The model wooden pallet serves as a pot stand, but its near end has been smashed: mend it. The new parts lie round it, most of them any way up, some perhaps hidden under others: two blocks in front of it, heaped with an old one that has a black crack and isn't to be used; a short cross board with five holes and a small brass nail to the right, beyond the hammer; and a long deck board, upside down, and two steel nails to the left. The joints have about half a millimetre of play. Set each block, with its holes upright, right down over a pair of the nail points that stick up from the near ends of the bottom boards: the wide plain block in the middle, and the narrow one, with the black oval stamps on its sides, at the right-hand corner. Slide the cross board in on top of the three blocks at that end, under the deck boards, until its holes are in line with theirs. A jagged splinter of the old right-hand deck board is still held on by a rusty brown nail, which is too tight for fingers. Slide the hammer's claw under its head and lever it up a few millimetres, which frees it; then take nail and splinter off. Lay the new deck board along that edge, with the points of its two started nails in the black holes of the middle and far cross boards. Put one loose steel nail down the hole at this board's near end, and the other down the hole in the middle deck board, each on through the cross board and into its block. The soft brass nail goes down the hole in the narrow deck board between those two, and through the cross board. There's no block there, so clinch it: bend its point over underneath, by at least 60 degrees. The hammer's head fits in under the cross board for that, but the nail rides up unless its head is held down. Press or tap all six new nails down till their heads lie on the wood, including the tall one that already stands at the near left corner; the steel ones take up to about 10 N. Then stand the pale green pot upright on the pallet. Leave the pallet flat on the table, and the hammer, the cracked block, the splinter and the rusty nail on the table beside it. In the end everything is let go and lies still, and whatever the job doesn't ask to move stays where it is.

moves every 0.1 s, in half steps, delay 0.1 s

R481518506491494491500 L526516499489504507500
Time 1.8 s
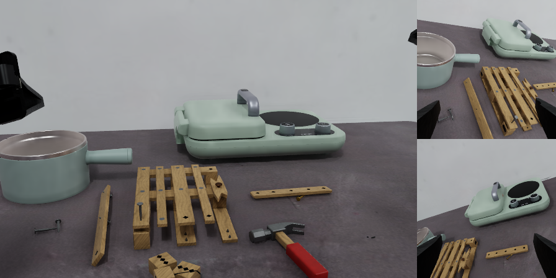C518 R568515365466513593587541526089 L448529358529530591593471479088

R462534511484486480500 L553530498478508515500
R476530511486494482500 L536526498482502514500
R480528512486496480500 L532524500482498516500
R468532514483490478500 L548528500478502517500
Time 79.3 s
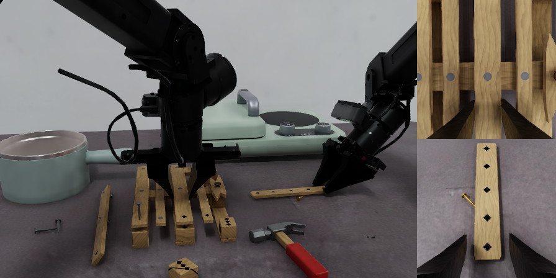C518 R555580416432571480485513598041 L493573393497594535599500510024

R496506500
R496506500
R496506500
R496506500
R496506500500500498476
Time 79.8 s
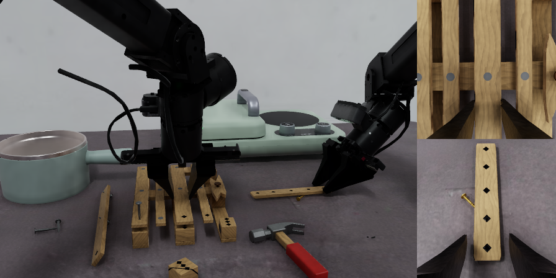C518 R554580416432571481486513598041 L493573393497594534599500510024

R498506500500500498476
R500504496498500498486
R504504497498500498491
R504504497498500498491
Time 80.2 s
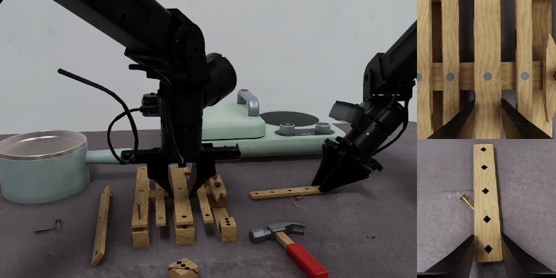C518 R553580417432571481486512598026 L493573393497594534599500510024

R504504497498500498491
R504504497
R502502498
R502502498
R502502498
R502502498
R502502498
R502502498
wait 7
R501474494 L502500500500500500514
R499446488 L502500500500500500511
R484438468506502503490 L498500504504498502507
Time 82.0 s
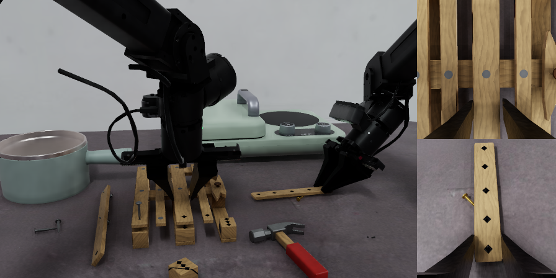C518 R554580415433572480486514598026 L493573393498594533599499510027

R465438455511504511490 L493498511505498505500
R461450459512504514490 L493496511505498505500
R459460459514504514490 L487482508506498503490
R457464454516504516490 L481468504504498502490
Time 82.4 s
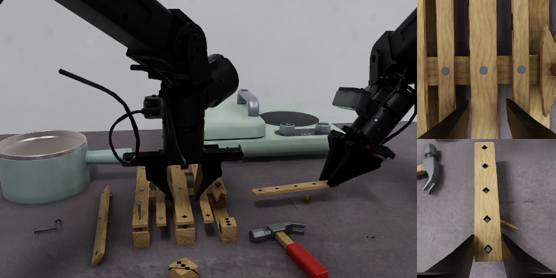C518 R553572403437575480486514598026 L493573392498594533599499510032

R455464456516504516490 L480462500502500500495
R455466456516504518490 L459476489500502502475
R454470452516504518490 L438492482500502502475
R455472454516504518490 L434500480500500502489
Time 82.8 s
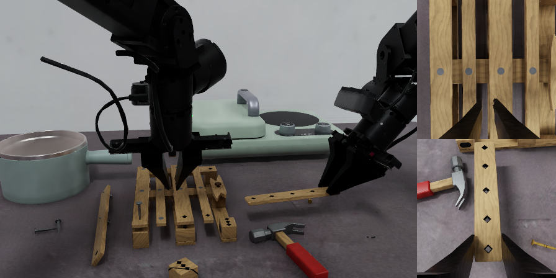C518 R548570391436575485488510599026 L487568391497594534599499511006

R456484466514504518490 L453510486
R459492477514502518490 L473516493
R463492487512502518490 L484516496
R466492502510500517490 L493512495
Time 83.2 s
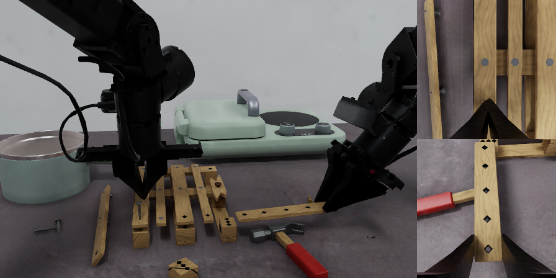C518 R544572381435575489489506599026 L478571388495594534599501512000

R467496510508500517490 L499510494
R468492512508500517490 L501510492
R476486511508500513490 L501514488
R480482512506498513490 L500518486
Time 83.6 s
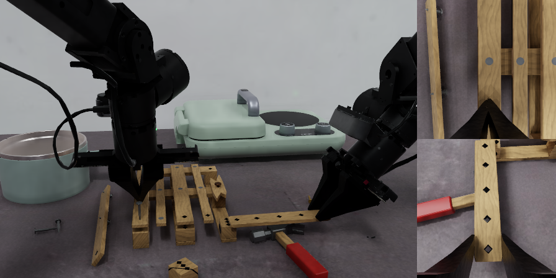C518 R542574380434574490490504599026 L477571388496593536599499511000

R482480512506498513490 L500522484
R482480512506498513490 L498526480494502499500
R483480510506498513490 L499530478492502499500
R485480508506498513490 L497534473490502501500
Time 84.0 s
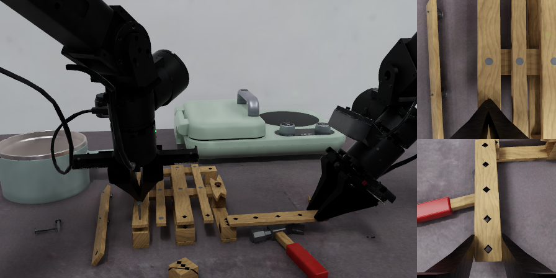C518 R541574381433574491490503599026 L477571388497592539599498511000

R489486507505498509490 L497532473488502501500
R493492505 L499532476488502501500
R498496502 L499530476486502500500
L499530476486502500500
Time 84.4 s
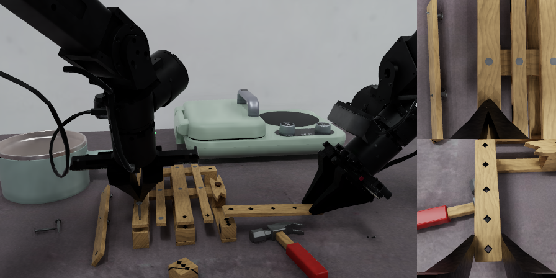C518 R540572382430571492490501599026 L477571388497591541599498511000

L499530476486502500500
L499530476486502500500
L499530476486502500500
L499530476486502500500
L499530476486502500500
L499528476486502500500
R500506500500502496490 L499530476486502500500
R498512500499502492490 L499530476486502500500
R500516500499502490490 L499530476486502500500
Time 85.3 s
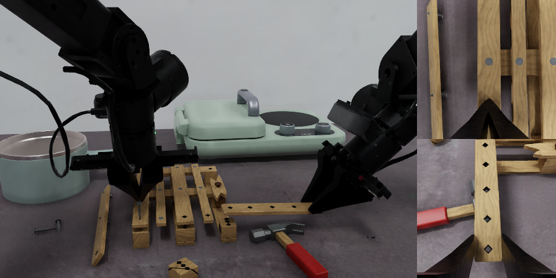C518 R539572382430571492489500599026 L477571388497591541599498511000

R498518498499502490490 L499528476486502500500
R494518497499504490490 L499528476486502500500
R496514498499504492490 L499530476486502500500
R494510499 L499530476486502500500
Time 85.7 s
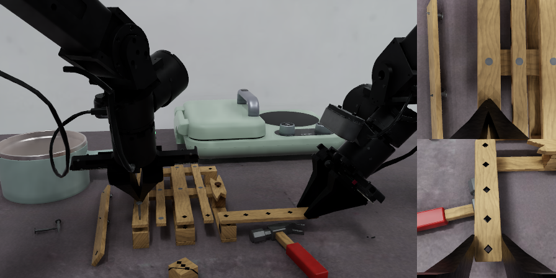C518 R538574382433574493490500599026 L477571388497591541599498511000

R490508499 L499530476486502500500
R490506499 L499530476486502500500
R492506499 L499528476486502500500
R490506499 L499528476486502500500
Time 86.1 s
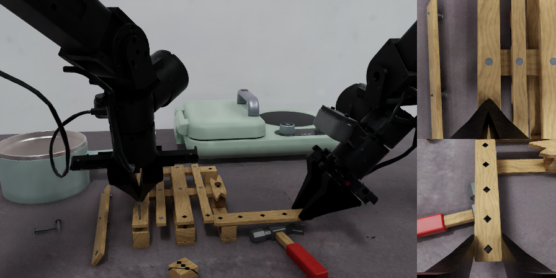C518 R536574381434574493490501600026 L477571388497591541599498511000

R490506499 L499530476486502500500
R490506499 L499530476486502500500
R488504499498502500490 L499530476486502500500
R490504499 L499530476486502500500
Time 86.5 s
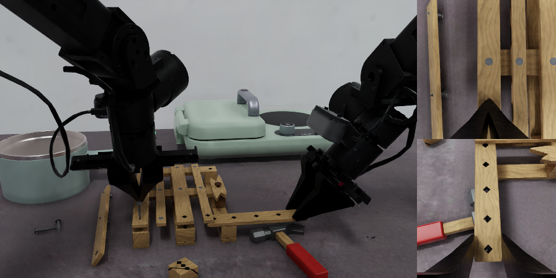C518 R534574381434575493490501600026 L477571388497591541599498511000

R488504499 L499530476486502500500
R486504498 L499528476486502500500
R486504498 L499530476486502500500
R486504498 L499530476486502500500
